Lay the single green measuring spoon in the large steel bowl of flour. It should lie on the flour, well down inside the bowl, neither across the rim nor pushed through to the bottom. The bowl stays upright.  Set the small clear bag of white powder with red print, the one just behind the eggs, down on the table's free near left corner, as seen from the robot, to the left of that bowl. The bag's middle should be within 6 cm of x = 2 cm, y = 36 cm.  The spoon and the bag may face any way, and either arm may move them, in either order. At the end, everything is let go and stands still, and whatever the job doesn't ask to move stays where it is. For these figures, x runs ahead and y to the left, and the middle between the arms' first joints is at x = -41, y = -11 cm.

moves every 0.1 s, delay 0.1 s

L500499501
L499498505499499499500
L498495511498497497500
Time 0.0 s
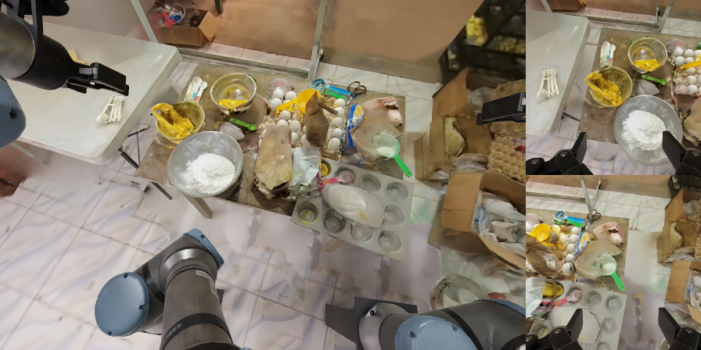C564 R601590319507588546599500486087 L417588343506588548599500488087

L497492518497495495500
L496489527495492493500
L496487536494490492500
L497487546492488491500
L498488557491486490500
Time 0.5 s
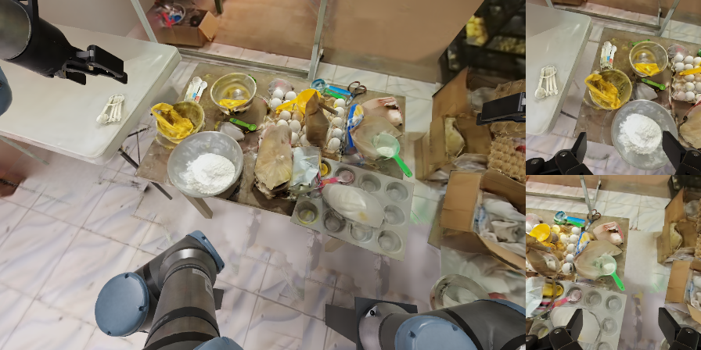C564 R601590319507588546599500486087 L416585349508589545600494494087

L500491567490484489500
L504496577488482488500
L509502586487480488500
L515510595486479489500
L523519603485478490500
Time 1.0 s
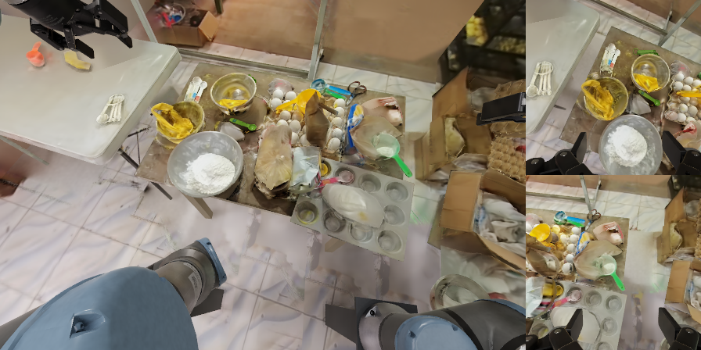C564 R601590319507588546599500486087 L417583369511592537598483512087

L532530608485477491500
L543541612484476492500
L537535586488481494500
L545544587488480495500
L554554586488480497500
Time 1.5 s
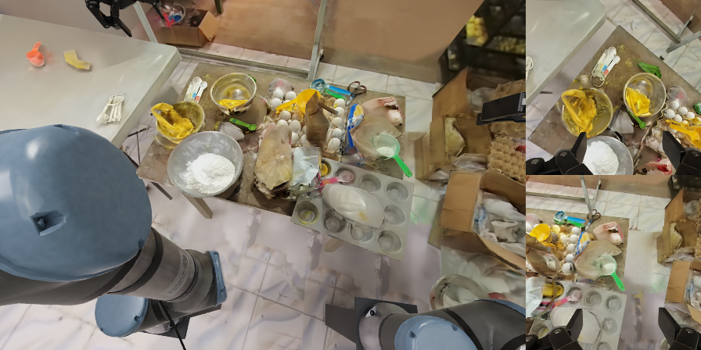C564 R601590319507588546599500486087 L425591399513596525590478537087

L566567591487478497500
L556556572489482498500
L565565571489481499500
L573574568489481500500
L560561553491485501500
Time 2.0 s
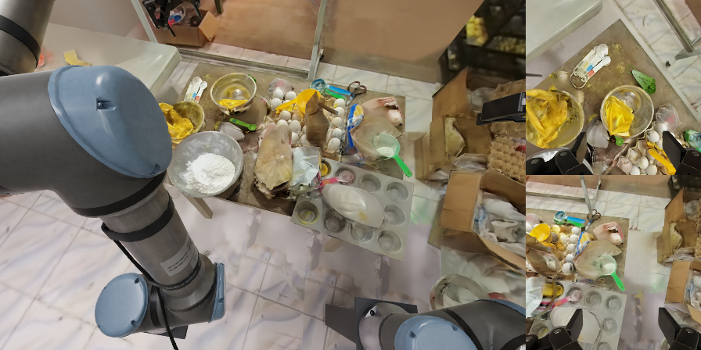C564 R601590319507588546599500486087 L442608423512598516580481557087

L570571552491484502500
L577580549491483502500
L587591547491481503500
L571574536493485503500
L574578530494485503500
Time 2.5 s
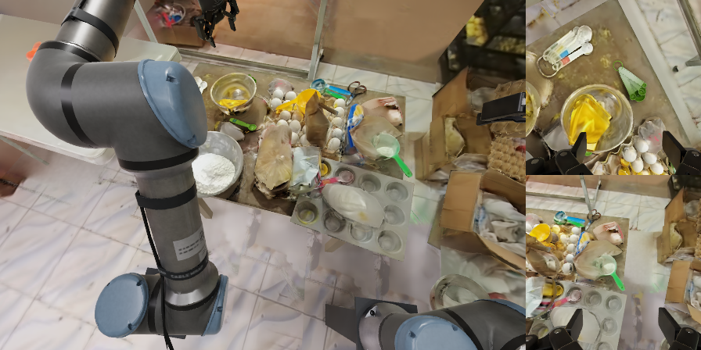C564 R601590319507588546599500486087 L464630440508599508569488572087

L574579524494485504500
L577584520494485504500
L577584516495485504500
L572580511495486504500
L563571506496488504500
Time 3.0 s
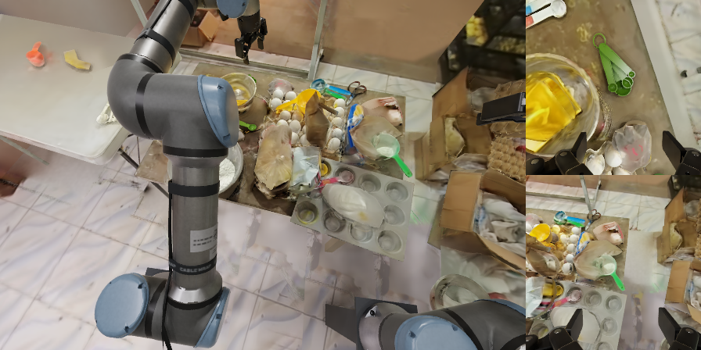C564 R601590319507588546599500486087 L486654447504600503557496582087

L551558503497490504500
L537543500498493503500
L524528500499495502500
L514516499
L507509500
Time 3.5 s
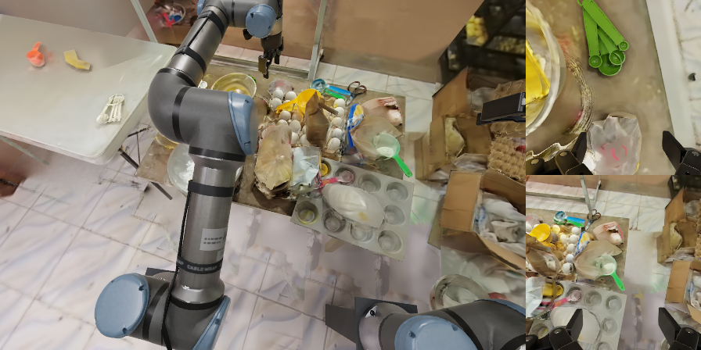C564 R601590319507588546599500486087 L500670448500600500549500587087

L504504500
L502503500
L501502501
hold
hold
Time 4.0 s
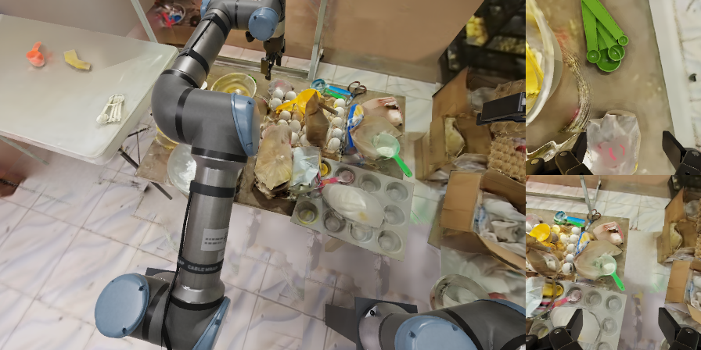C564 R601590319507588546599500486087 L502672448500600500548500588087

hold
hold
hold
hold
L500505499500502500481
L501510499500503500481
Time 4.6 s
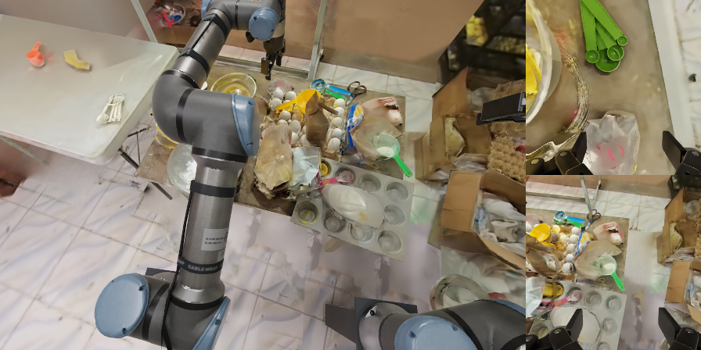C564 R601590319507588546599500486087 L502672449500600500548500588087

L502515499500504500481
L502519499500505500490
L502521499500504500488
L502523499500504500500
L502523499
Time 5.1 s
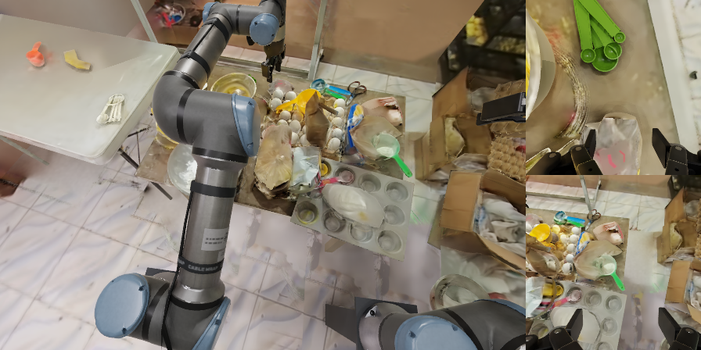C564 R601590319507588546599500486087 L502676449500600500551500586068

L501523499
L501523499
L501524499
L500521499
L500519499
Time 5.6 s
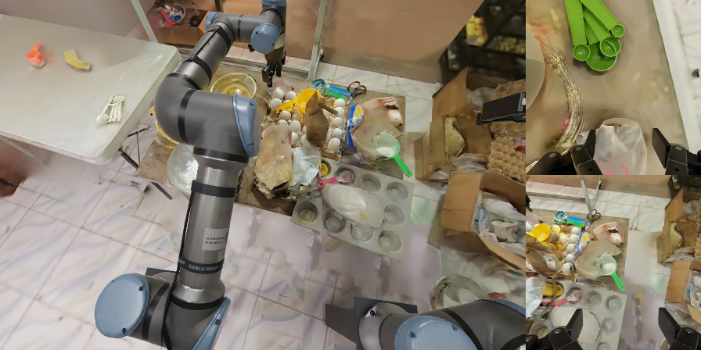C564 R601590319507588546599500486087 L502682448500600500553500585068

L500514499499500500460
L500509499499500500460
L500506499499500500460
L500503500
L500501500500500500460
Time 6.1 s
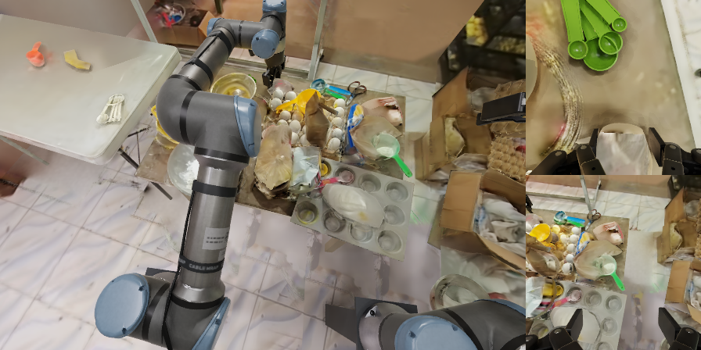C564 R601590319507588546599500486087 L502686448500600500553500585053

L500501500500500500460
L500501500500500500460
L500501500500500500460
L501495501500500500460
L501490502
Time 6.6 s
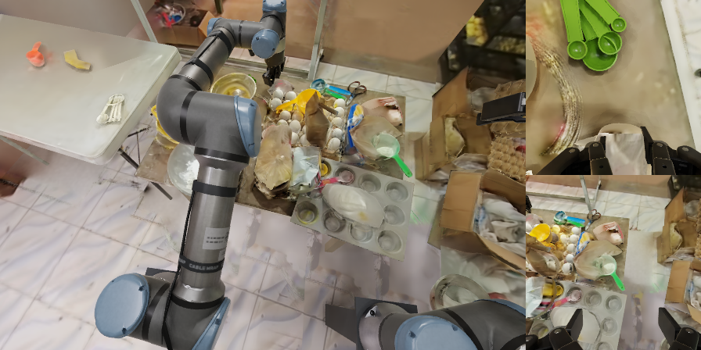C564 R601590319507588546599500486087 L502686448500600500553500585042

L502484503
L502478504
L502475504
L502474504
L502474503
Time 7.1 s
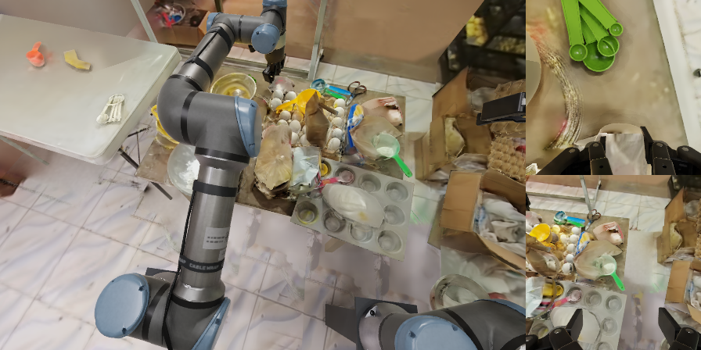C564 R601590319507588546599500486087 L503682449500600500553501585042

L502473503
L502473502
L502473502
L501473501
L501473501
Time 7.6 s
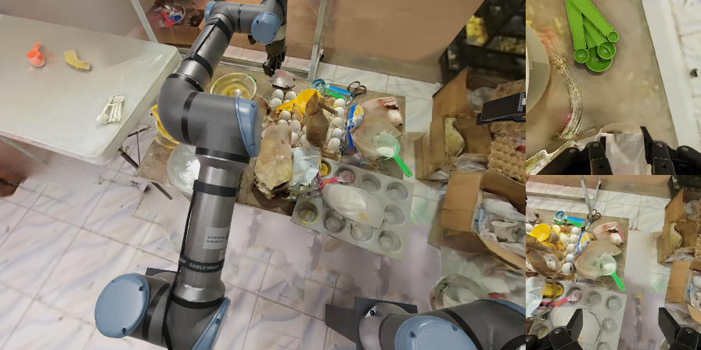C564 R601590319507588546599500486087 L503675450500600500553501585042

L501473501
L501473501
L501473500
L501473500
L500473500
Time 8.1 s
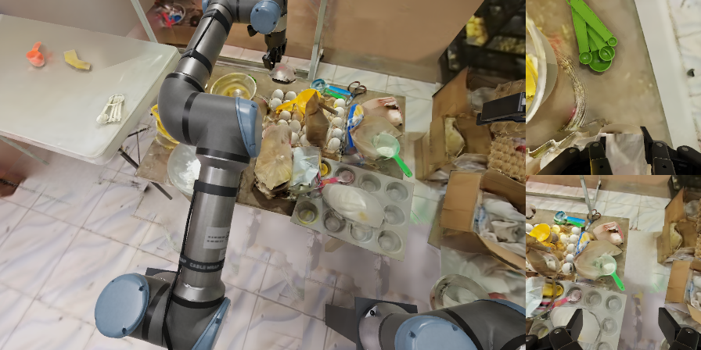C564 R601590319507588546599500486087 L503668450500600500553501585042

L500473500
L500479500
L500485500
L500490500
L500494500
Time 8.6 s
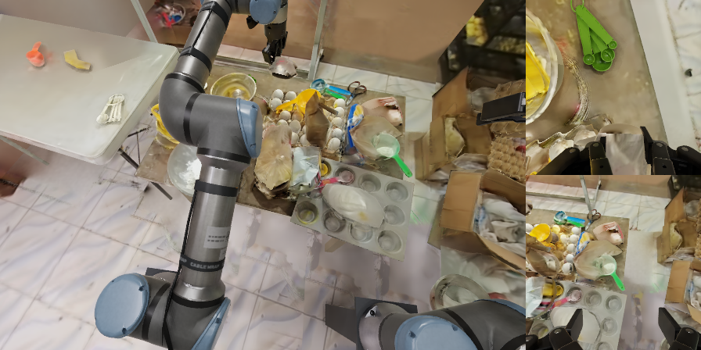C564 R601590319507588546599500486087 L503661450500600500553500585041

L500496500
hold
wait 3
L497500501
L488498502
L473493503
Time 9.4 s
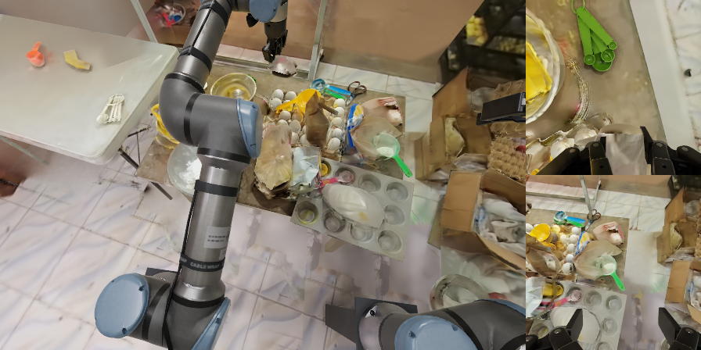C564 R601590319507588546599500486087 L503660450500600500553500585041

L453487504500499500490
L433482504
L414478501500497500490
L397476496500497500490
L382474488500496500490
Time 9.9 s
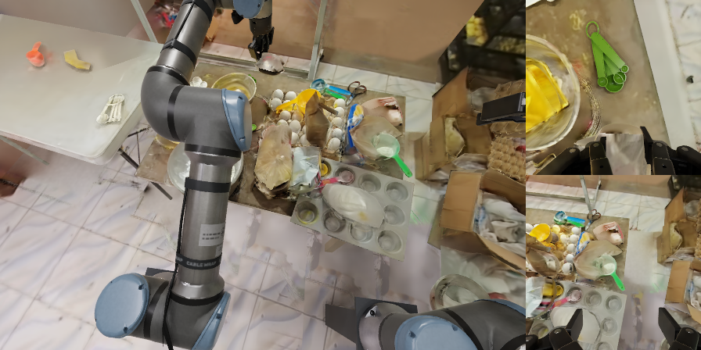C564 R601590319507588546599500486087 L488657451500600499552501586041

L370474478501496500490
L397479479
L392481469501497500490
L388482457500497500490
L377484441500496500490
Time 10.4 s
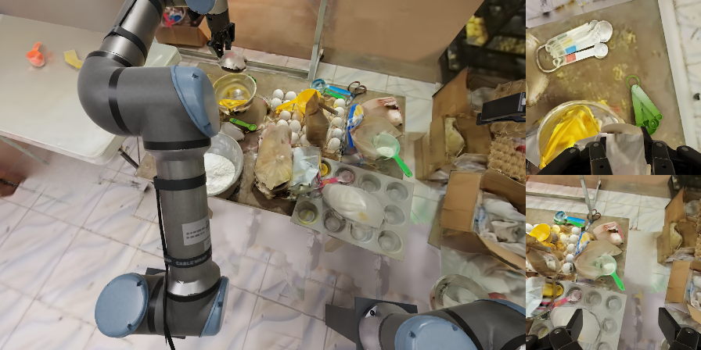C564 R601590319507588546599500486087 L454650446500600500548500588041

L402487449500497500490
L400490437500497500490
L401493425500497500490
L398497410500496500490
L420499425500497500490
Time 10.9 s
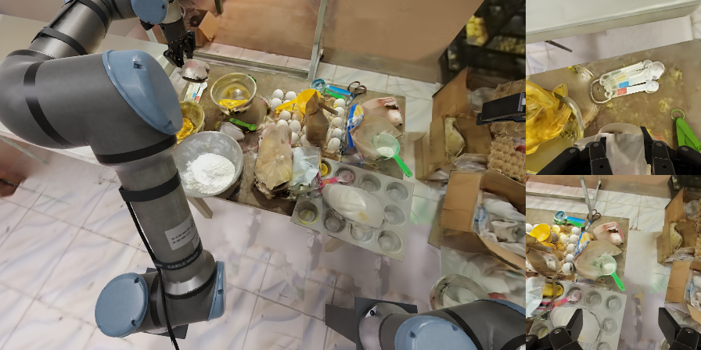C564 R601590319507588546599500486087 L422647429500600500545500589041

L424502416500496500490
L431506409500496500490
L433510399500496500490
L439514392500496500490
L448518391500497500490
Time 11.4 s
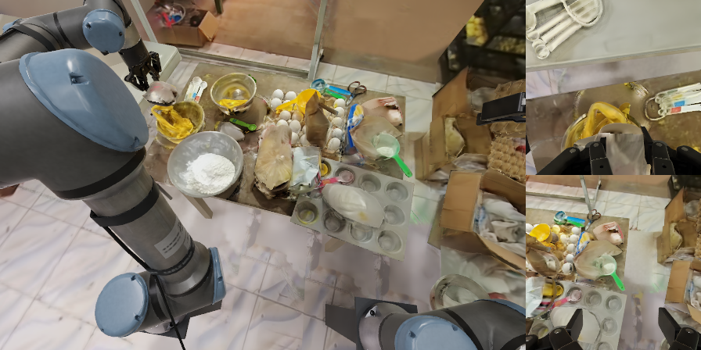C564 R601590319507588546599500486087 L399648402500600500541500591041

L458520396500497500490
L469521406
L477519419500497500490
L485517435
L490513453
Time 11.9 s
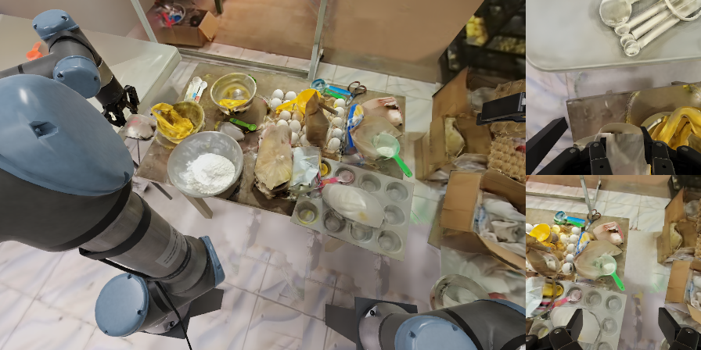C564 R601590319507588546599500486087 L386653373500600500538500592041

L494508470
L497505482
L498502491
L499501495
L500500498
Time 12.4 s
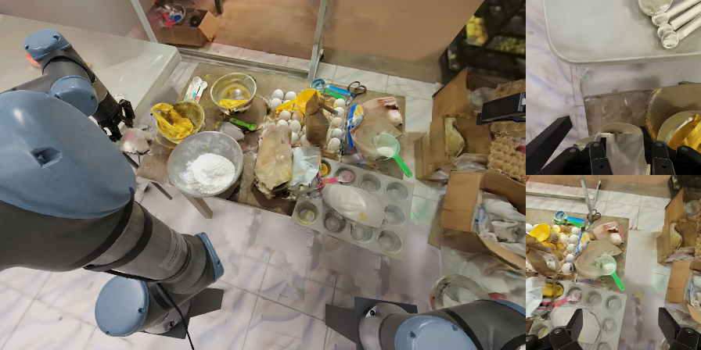C564 R601590319507588546599500486087 L384656363500600500537500593041

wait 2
L499508501
L498529503
L497556503
L498579502
L500588499
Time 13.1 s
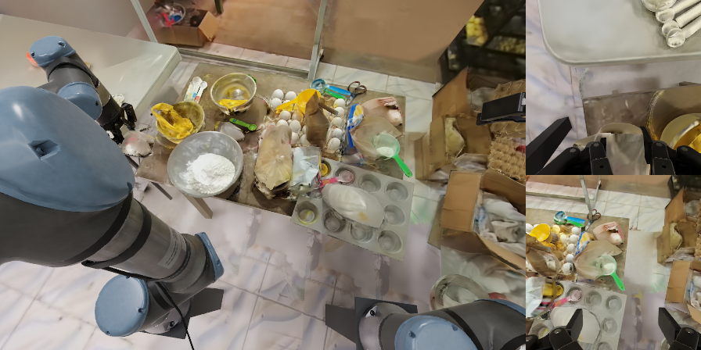C564 R601590319507588546599500486087 L384662364500600500537500593041

L502578497
L502556497
L502535497
L501519498
L501510499
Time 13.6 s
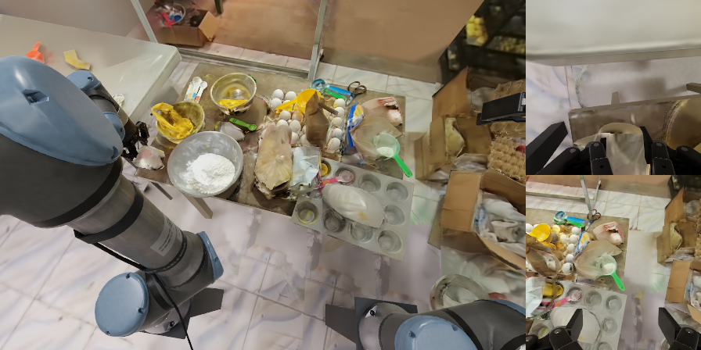C564 R601590319507588546599500486087 L384681363500600500537500593041

L501506499
L500503500
L500502500
hold
hold
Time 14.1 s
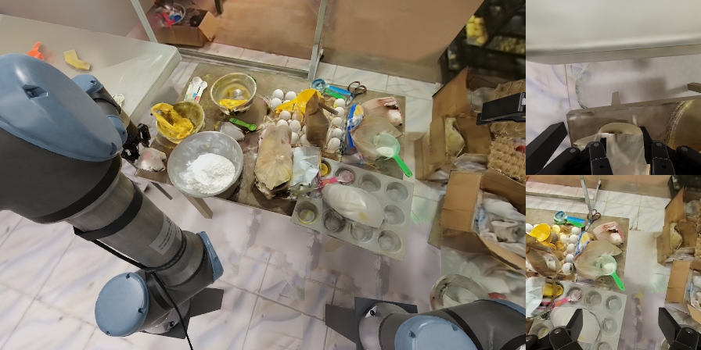C564 R601590319507588546599500486087 L384683363500600500537500593041

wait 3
L500502500
L500504500
L500507500
L500509500
L501508499500500500522
L501506499500500500522
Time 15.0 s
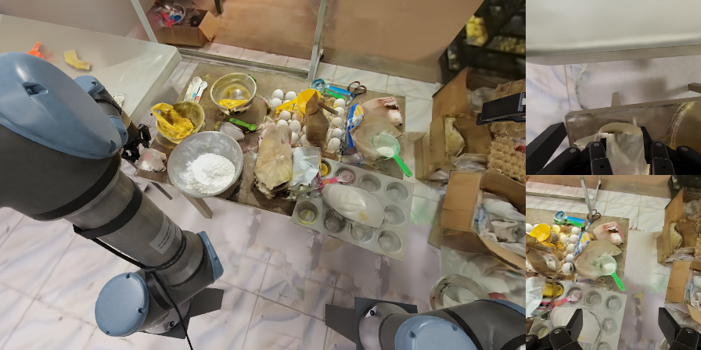C564 R601590319507588546599500486087 L384685363500600500537500593041

L501504499500500500522
L501502499500500500522
L501502499500500500522
L501501500500500500507
hold
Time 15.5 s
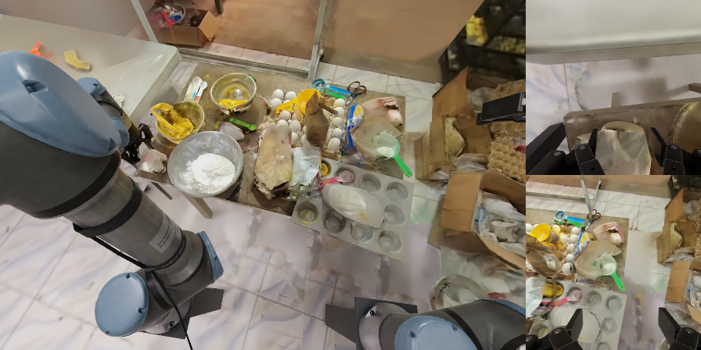C564 R601590319507588546599500486087 L384686363500600500537500593063

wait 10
L499494500
L499489500
L499483500
L499479500
L499477500
L499477500
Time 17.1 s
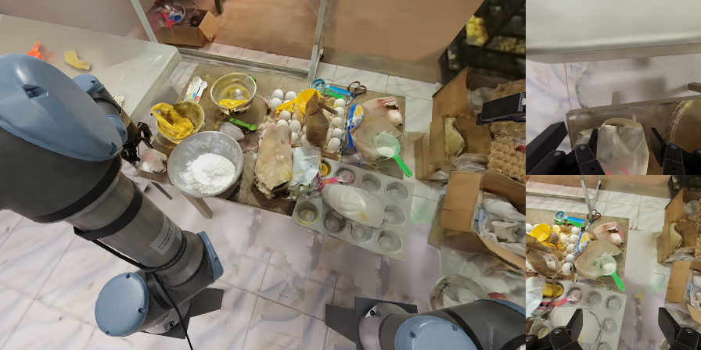C564 R601590319507588546599500486087 L385683363500600499537500593062

L500476500
L500476500
L500476500500500500470
L500476500500500500470
L500476500500500500470
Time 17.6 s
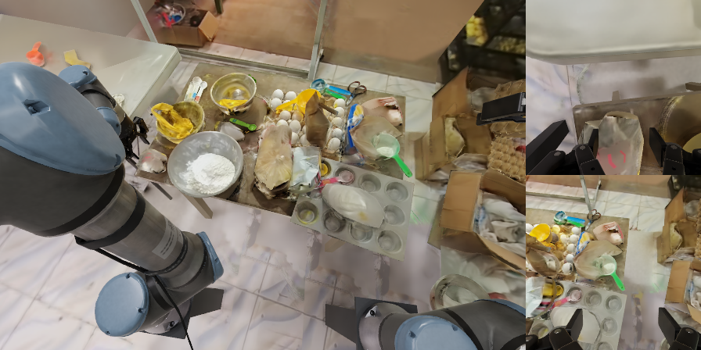C564 R601590319507588546599500486087 L385676363500600499537500593062

L500476500
L500476500501500500478
L499476500501500500493
L499475500
L499475501
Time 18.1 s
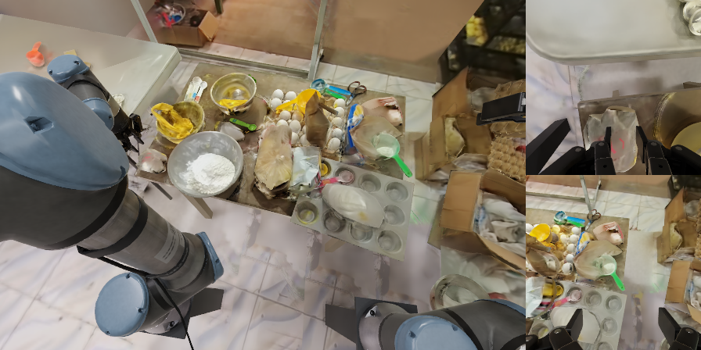C564 R601590319507588546599500486087 L384669363500600500537500593032

L500475501
L500476501
L500481500
L500487500
L500492500
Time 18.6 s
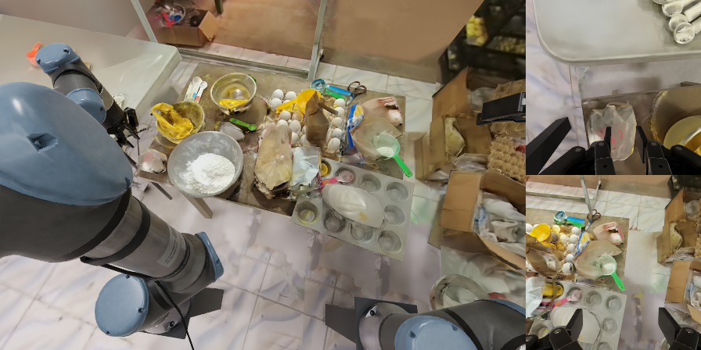C564 R601590319507588546599500486087 L384662363500600500537500593032

L500496500
L500498500
hold
hold
hold
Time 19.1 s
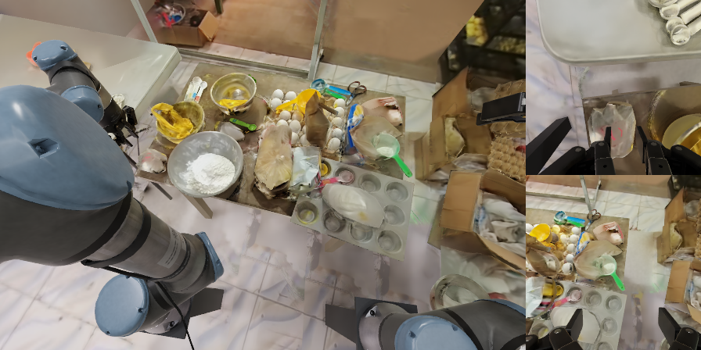C564 R601590319507588546599500486087 L384661363500600500537500593032

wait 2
L506500505
L521499517500501500500
L546498535501502501500
L577497553502504500500
L610497567502505500500
L595498556502504500500
L619498558502505499500
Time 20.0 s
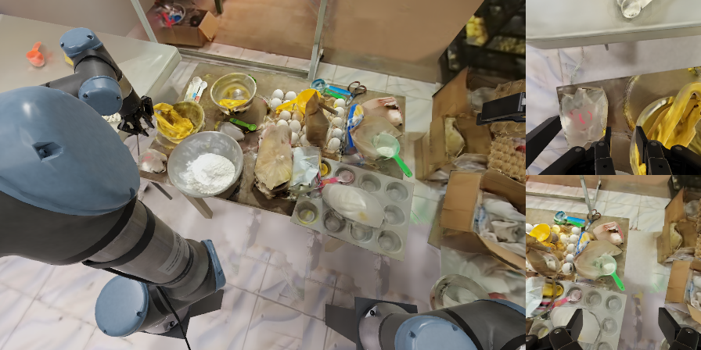C564 R601590319507588546599500486087 L400660374500600502540498592032

L641499554502505499500
L618500541502504499500
L638501536502505499500
L604501523502504499500
L620502518502504498500
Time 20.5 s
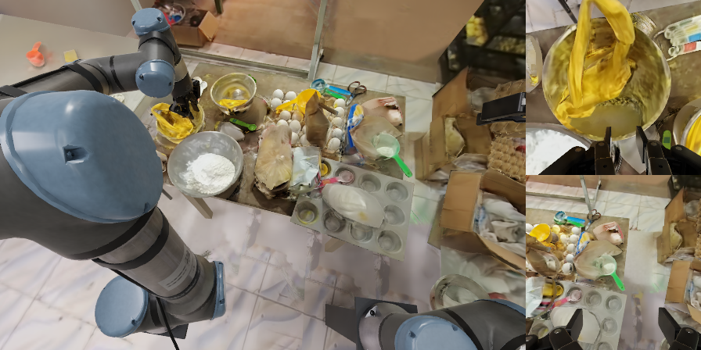C564 R601590319507588546599500486087 L436659389501600504544496590032

L627503511502504498500
L603503507501503498500
L600503502501503499500
L578503499
L555502498
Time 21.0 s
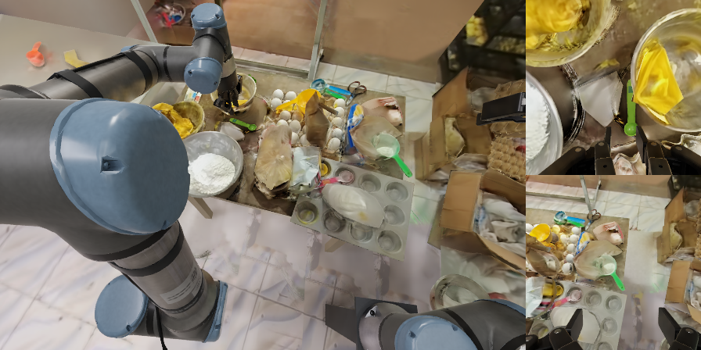C564 R601590319507588546599500486087 L469660393503600506547493588032

L535502498
L519502499
L509502499
L504502499
L501501500
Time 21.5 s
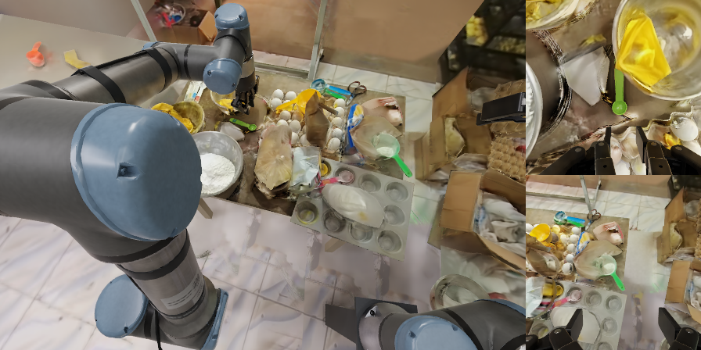C564 R601590319507588546599500486087 L480660393503600506548493587032

L500501500
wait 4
L500521503
L501560505
L502580505
L502572503
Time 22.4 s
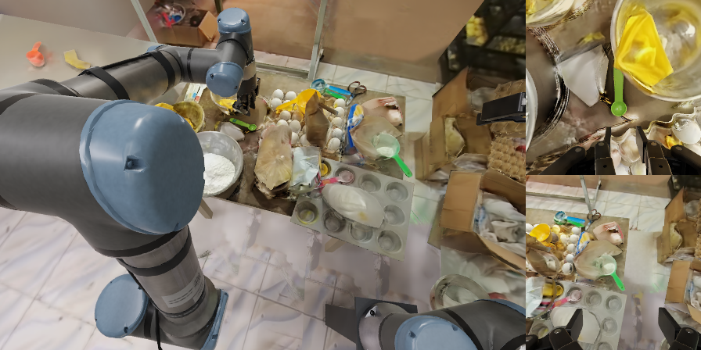C564 R601590319507588546599500486087 L481665394503600506548493587032

L501552501
L501530499
L501515499
L501506499
hold
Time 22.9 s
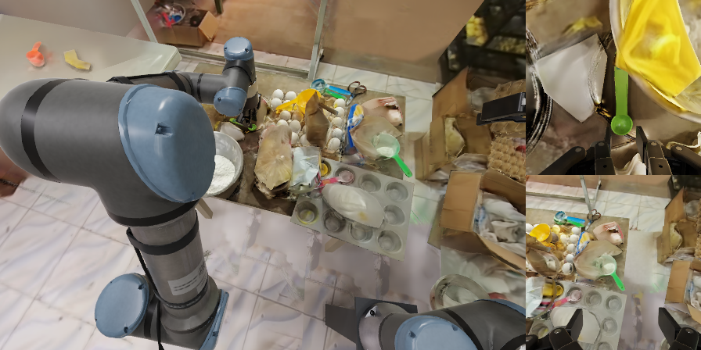C564 R601590319507588546599500486087 L481681394503600506548493587032

L500496499
L500494499
L500494500
L500494500
L500495501
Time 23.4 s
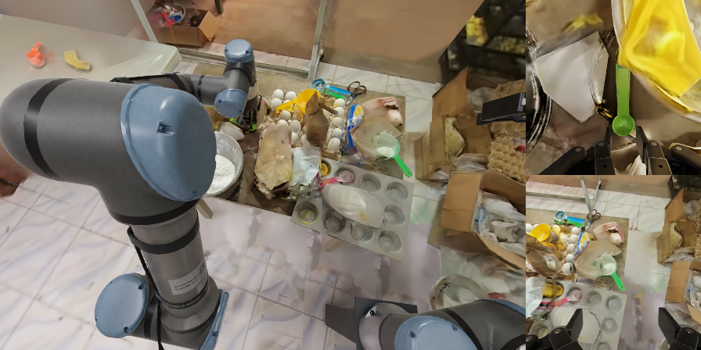C564 R601590319507588546599500486087 L481682394503600506548494587032

L500496502
L500498502
hold
hold
hold
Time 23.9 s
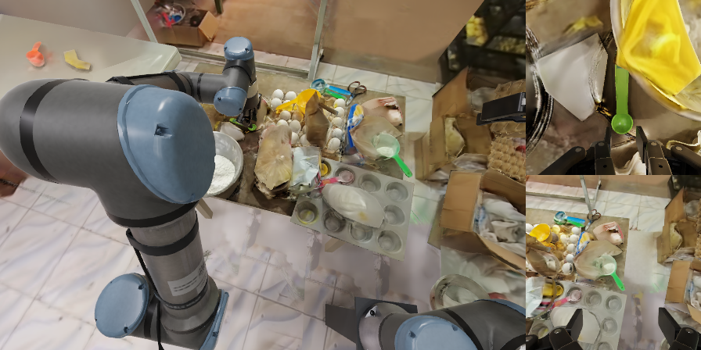C564 R601590319507588546599500486087 L481680394503600506548493587032

hold
hold
L500502499
L500502499
L500502499
L500502499
L500502499
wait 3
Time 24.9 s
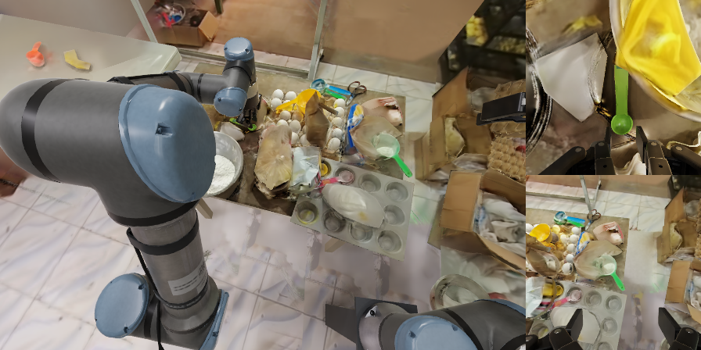C564 R601590319507588546599500486087 L481681394503600506548493587032

hold
hold
L500504500500500499514
L500508500500500499514
L500513501500500499514
L500516501500500500514
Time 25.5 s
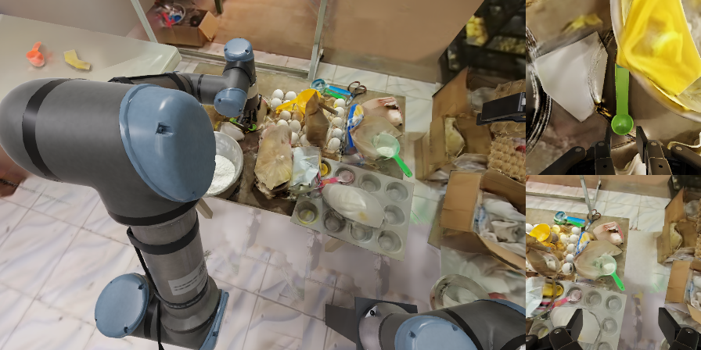C564 R601590319507588546599500486087 L481681394503600506548493587035

L500517501500500500508
L500516501
L500513501
L500510501
L500508501
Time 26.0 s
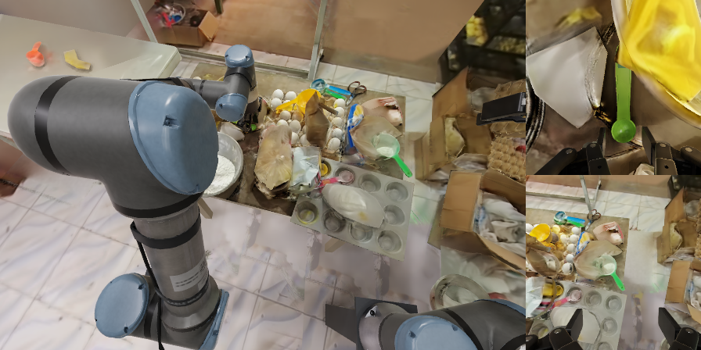C564 R601590319507588546599500486087 L481686394503600506548493587046

L500506501
L500505501
L500503500
L500502500500500500460
L500501500500500500460
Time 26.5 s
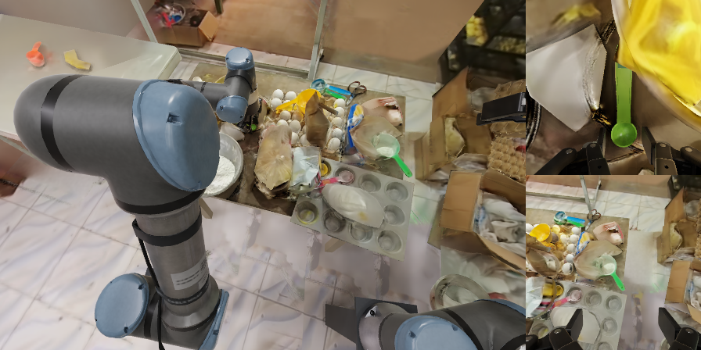C564 R601590319507588546599500486087 L481688394503600506548493587046

L500500500500500500460
hold
L500500500500500500462
L500500500500500500472
L500495497500500500472
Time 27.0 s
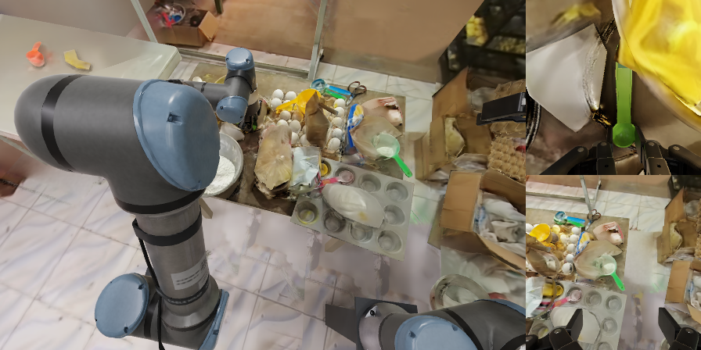C564 R601590319507588546599500486087 L481688394503600506548493587028

L499490494500500500472
L498486491
L498481489
L497479489
L497478489
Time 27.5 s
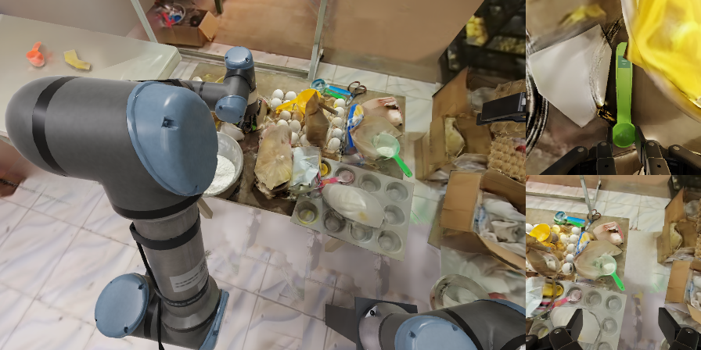C564 R601590319507588546599500486087 L481686393503600506548493587028

L497478489
L497478489
L497477489
L497477489
L497477489
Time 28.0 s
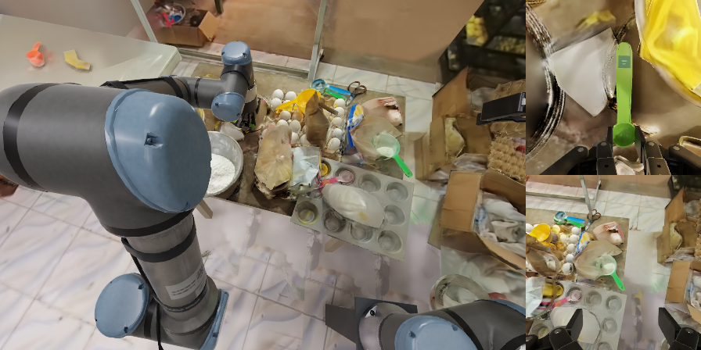C564 R601590319507588546599500486087 L480680389503600506548493587028

L497477490
L497477490
L497477491
L497476491
L498476491
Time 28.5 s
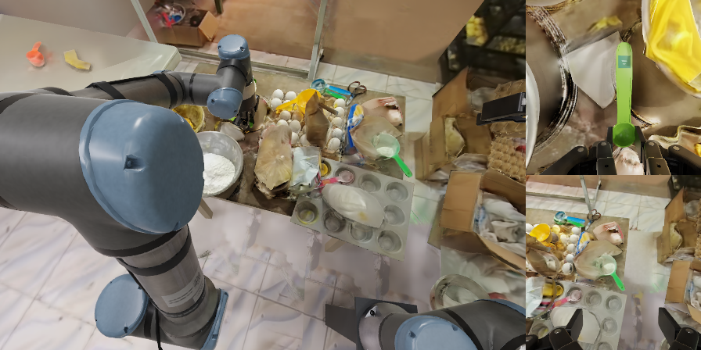C564 R601590319507588546599500486087 L479673386503600506548493587028

L498481493
L499487496
L499492498
L499495499
L499496500
